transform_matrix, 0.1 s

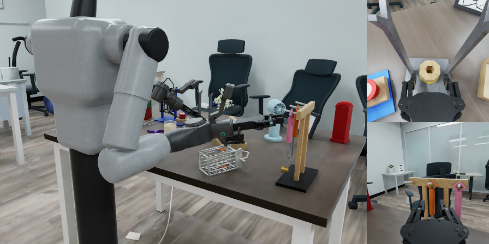R 307 -486 185, 39 -89 22, -91 -41 -2, 32. L 620 -8 48, 75 -33 -57, -40 -92 0, 60. Camera -606 -781 417, 79 56 -26, 58 -81 0
right matrix: -0.104 -0.914 0.393 0.307 0.192 -0.406 -0.893 -0.486 0.976 -0.017 0.218 0.185; gripper: 0.032
left matrix: 0.523 -0.400 0.753 0.620 -0.229 -0.916 -0.328 -0.008 0.821 -0.001 -0.571 0.048; gripper: 0.060

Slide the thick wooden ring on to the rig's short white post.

right matrix: -0.104 -0.914 0.392 0.307 0.192 -0.406 -0.894 -0.486 0.976 -0.018 0.218 0.185
left matrix: 0.524 -0.409 0.747 0.627 -0.236 -0.913 -0.334 -0.011 0.819 -0.001 -0.574 0.041
